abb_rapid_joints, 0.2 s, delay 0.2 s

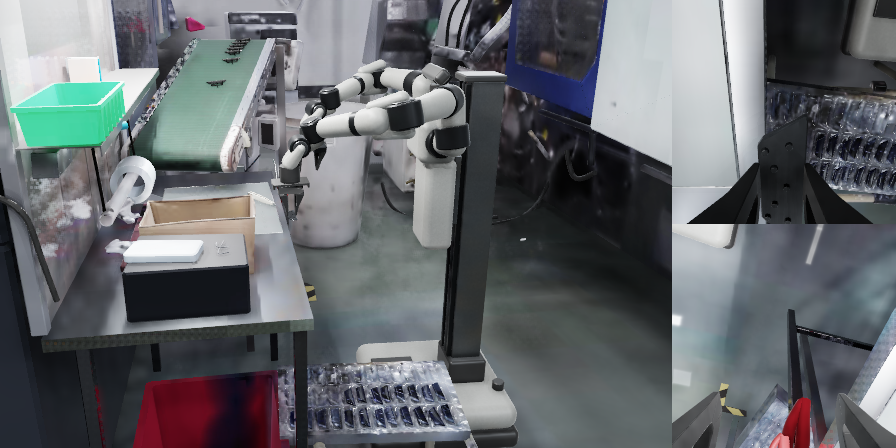R joints -81 67 -70 -128 2 32 -80, 373 -150 91, 0 0 -100, 95 33 0, 59. L joints -84 48 -77 -104 15 49 -69, 439 161 48, -1 -2 -100, -100 -9 2, 21. Camera 479 1862 628, -9 -93 -34, -100 10 0
T_ROB_R: MoveAbsJ [-80.6,67.0,-69.7,-127.6,1.7,32.3,-79.9], vmax, fine, tool0;
T_ROB_R: g_MoveTo 59.0;
T_ROB_L: MoveAbsJ [-84.5,48.2,-77.4,-103.7,15.2,48.8,-68.9], vmax, fine, tool0;
T_ROB_L: g_MoveTo 21.1;

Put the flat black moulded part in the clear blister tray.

T_ROB_R: MoveAbsJ [-79.0,57.4,-64.6,-116.1,-1.1,24.0,-85.1], vmax, fine, tool0;
T_ROB_R: g_MoveTo 50.7;
T_ROB_L: MoveAbsJ [-86.7,58.9,-81.3,-113.6,17.1,48.5,-64.9], vmax, fine, tool0;
T_ROB_L: g_MoveTo 0.0;
